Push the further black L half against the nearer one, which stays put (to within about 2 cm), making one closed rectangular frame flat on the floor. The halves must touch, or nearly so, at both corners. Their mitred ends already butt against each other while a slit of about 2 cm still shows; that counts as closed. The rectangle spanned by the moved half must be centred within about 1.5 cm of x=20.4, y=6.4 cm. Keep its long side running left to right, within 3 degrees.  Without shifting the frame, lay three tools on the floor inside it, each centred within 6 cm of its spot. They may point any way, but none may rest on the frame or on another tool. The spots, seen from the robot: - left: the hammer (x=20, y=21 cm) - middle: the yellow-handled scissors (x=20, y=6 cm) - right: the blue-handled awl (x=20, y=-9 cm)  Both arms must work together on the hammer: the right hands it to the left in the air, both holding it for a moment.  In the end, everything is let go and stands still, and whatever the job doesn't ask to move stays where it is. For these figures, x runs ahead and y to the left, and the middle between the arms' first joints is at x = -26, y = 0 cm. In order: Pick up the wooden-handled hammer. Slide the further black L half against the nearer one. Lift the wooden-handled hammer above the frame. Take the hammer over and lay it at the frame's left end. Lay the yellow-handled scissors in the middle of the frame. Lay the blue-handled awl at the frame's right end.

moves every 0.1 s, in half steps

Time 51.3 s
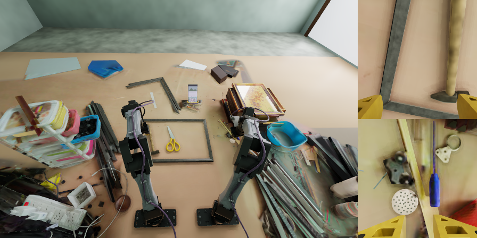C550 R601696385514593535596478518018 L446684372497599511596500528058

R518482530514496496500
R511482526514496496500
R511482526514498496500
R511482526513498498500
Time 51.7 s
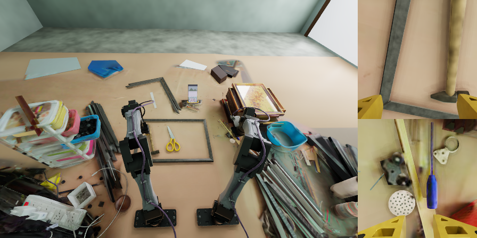C550 R601696385514592535596478519018 L446684372497599511596500528058

R511482526513498498500
R510482524511500497500
R508488517509500496500
R505494510
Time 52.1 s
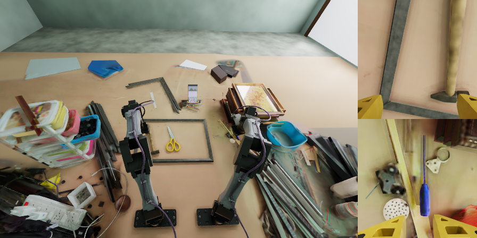C550 R603694388515590540595476518018 L446684372497599511596500528058

R503498505
R500502500
hold
R499504496
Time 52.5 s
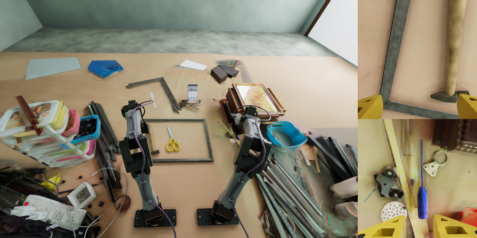C550 R603693389515590542595475518018 L446684372497599511596500528058

R499504496
R499504496
R499502496
R499502496
R499502496
R499504496
R501516502
R505528510
R510554522498502501500
R516568530
R518560532500504500500
